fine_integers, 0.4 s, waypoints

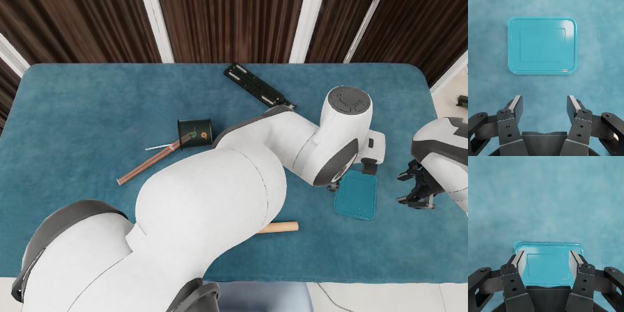R 456 -467 100, 8 20 -98, -97 24 -3, 53. L 493 -285 117, -4 -20 -98, -97 25 -1, 53. Camera 212 -21 868, 41 -1 -91, -2 -100 0
45644,-46741,10039,-18211,23229,1651,5323,49321,-28520,11661,18204,-23568,2034,5332

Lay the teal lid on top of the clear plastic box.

44677,-46556,11631,-18087,23556,1916,5354,49504,-28856,11182,18122,-23483,1739,5354
